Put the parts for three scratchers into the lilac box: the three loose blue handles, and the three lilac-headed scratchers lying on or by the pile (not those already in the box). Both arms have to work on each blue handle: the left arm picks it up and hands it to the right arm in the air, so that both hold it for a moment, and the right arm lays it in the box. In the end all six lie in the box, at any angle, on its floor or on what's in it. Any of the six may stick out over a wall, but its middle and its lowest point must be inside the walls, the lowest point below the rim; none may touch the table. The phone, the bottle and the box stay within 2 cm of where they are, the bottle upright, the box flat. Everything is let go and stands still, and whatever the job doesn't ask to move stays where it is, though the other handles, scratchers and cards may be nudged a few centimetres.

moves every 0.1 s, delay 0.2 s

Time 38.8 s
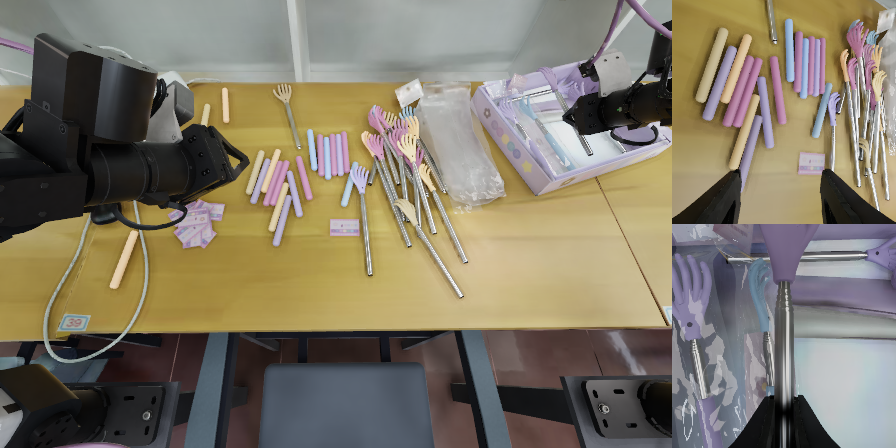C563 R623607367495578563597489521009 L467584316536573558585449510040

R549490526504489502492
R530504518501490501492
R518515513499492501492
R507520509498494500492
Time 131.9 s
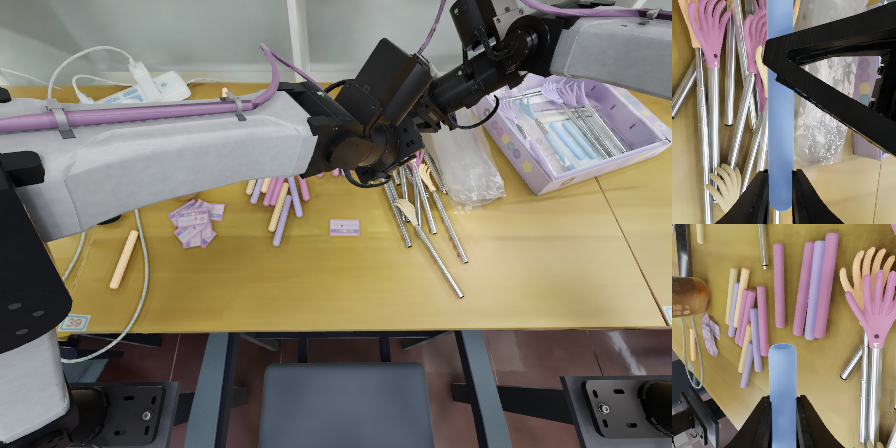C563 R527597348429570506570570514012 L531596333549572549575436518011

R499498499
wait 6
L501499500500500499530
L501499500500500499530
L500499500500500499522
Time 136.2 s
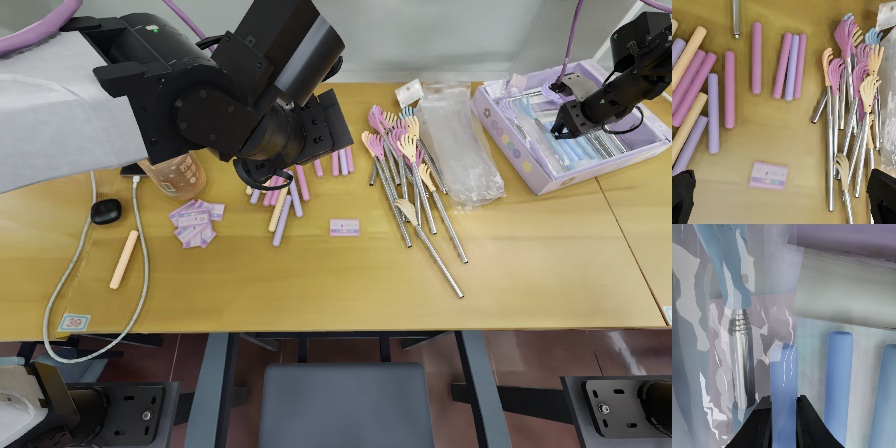C563 R623624367491597524594500534012 L493581323519581555591464522089

R503508495497501499506
R502505496
R502504496
R502504496
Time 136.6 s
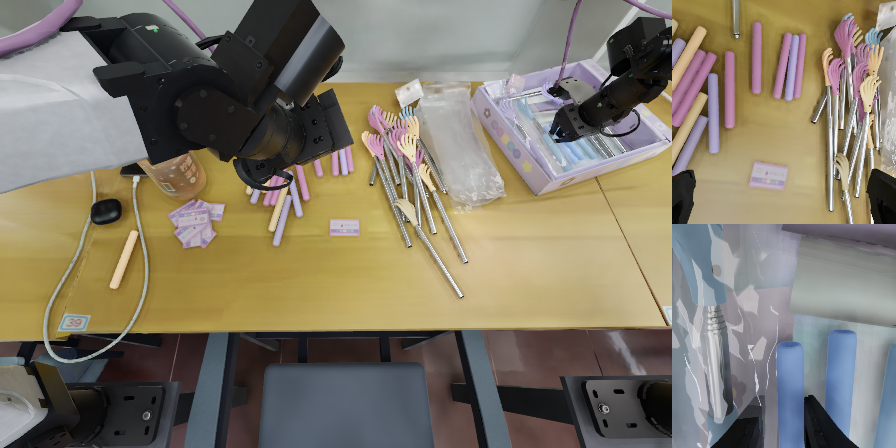C563 R624626367492597523594500534020 L493581323519581555591464522089

R502504496
R502504496
R501504496
R501504496
R501504496
R501503497
R501503497
R501503497
R501503497
R501503497
R501503497
R501503497
R501503497
R501503497
R501503497
R501502497
R501502497
R501502497
R501484497502500499500
R501465497506500499500
R501445498510500499500
R500425500515500499500
R497409511522499500500
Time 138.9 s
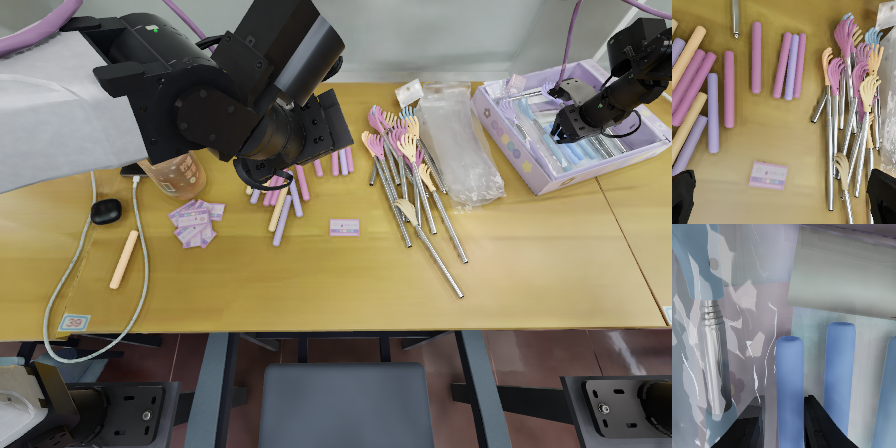C563 R625626364494598521594499533020 L493581323520581555591463522089

R493396521528498501500
R491400524529497502540
R490411522526497503540
R489428519522497503540
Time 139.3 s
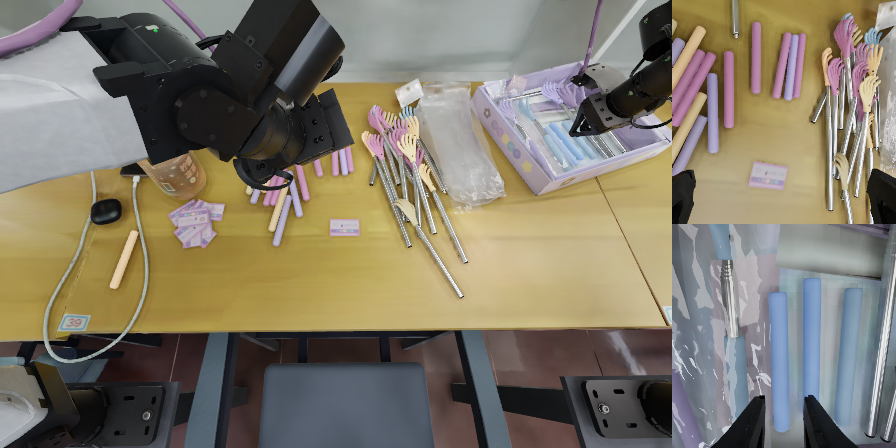C563 R627611361498596527595493531029 L493581323520581555591463522089

R489438518520496503531
R489444518519496503522
R489446519519496504507
R489447519518497504500
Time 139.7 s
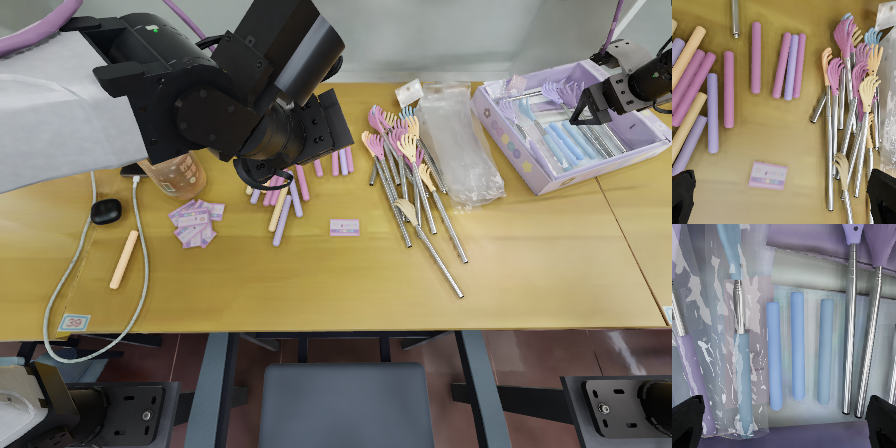C563 R627603361499595532595491531086 L493581323520581555591463522089

R489449519518497504500
R489449519518496504500
R489449520518496504500
R490451519517497503500
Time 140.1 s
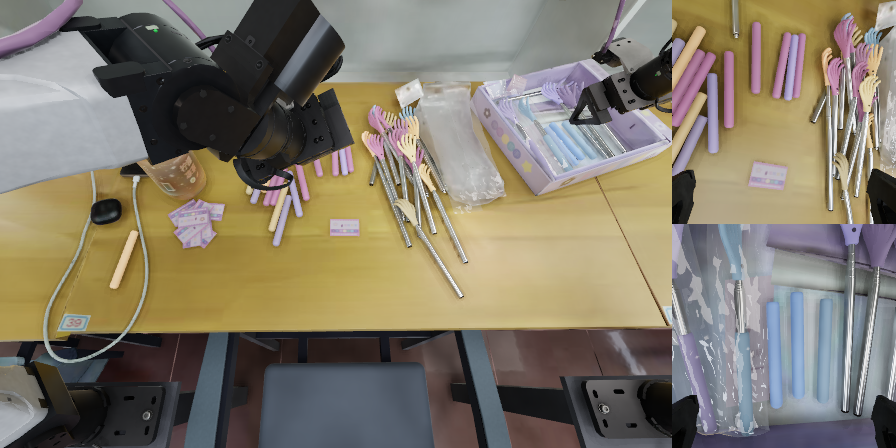C563 R627602361499595533595491531089 L493581323520581555591463522089

R491459517515497503500
R493473512510498502500
R496490506505498501500
R498502502
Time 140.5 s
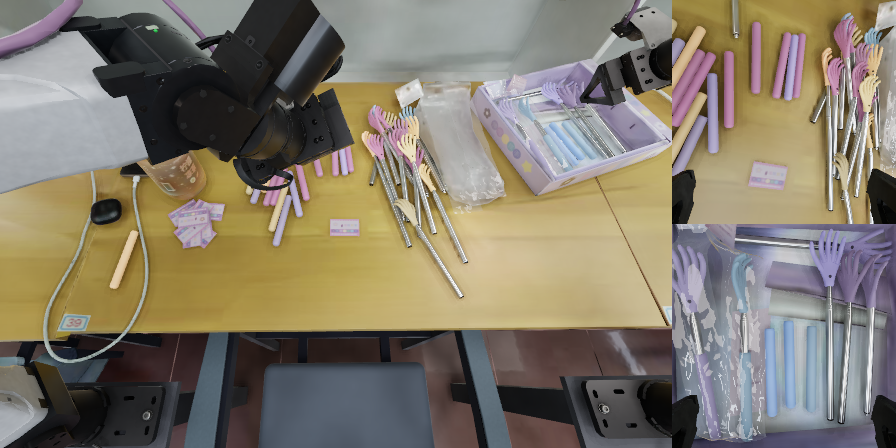C563 R626590365497589545594488531089 L493581323520581555591463522089

R499506499
R500507498
R500507498
R500507498
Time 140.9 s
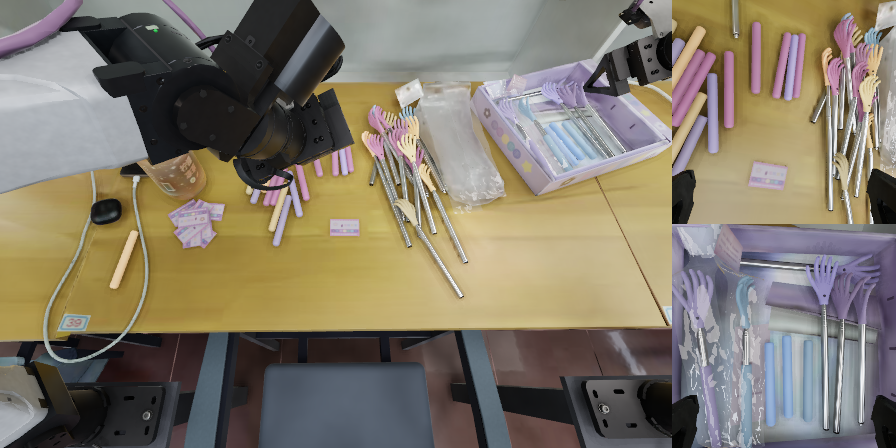C563 R625588367495587548594488531089 L493581323520581555591463522089

R501507498
R500507498
R500506498
R501505499
R501503499
R500503499
R501503499
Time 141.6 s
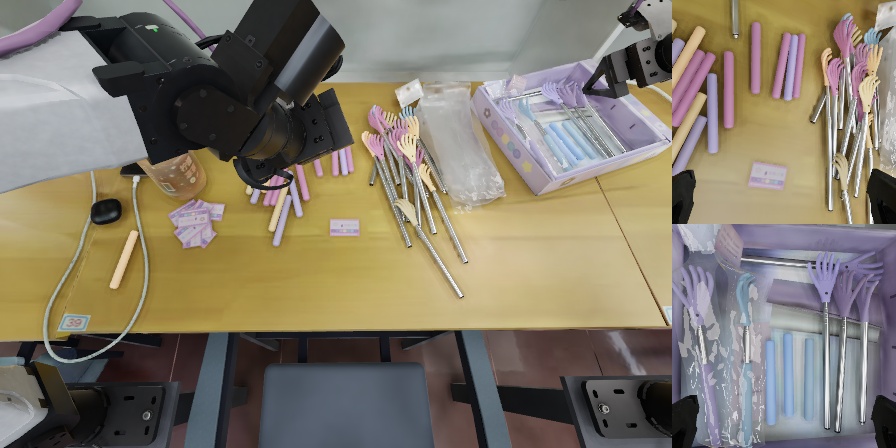C563 R625589366495588548594488532089 L493581323520581555591463522089

R501502500
hold
hold
hold
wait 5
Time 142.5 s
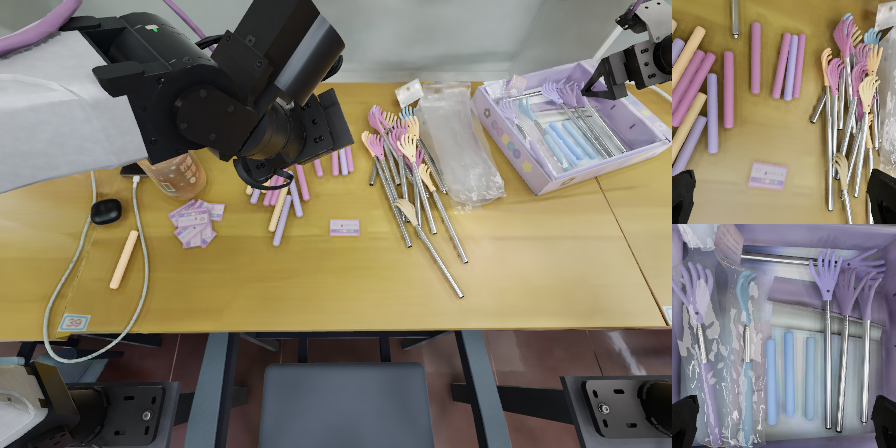C563 R625589366495588547594488532089 L493581323520581555591463522089

done
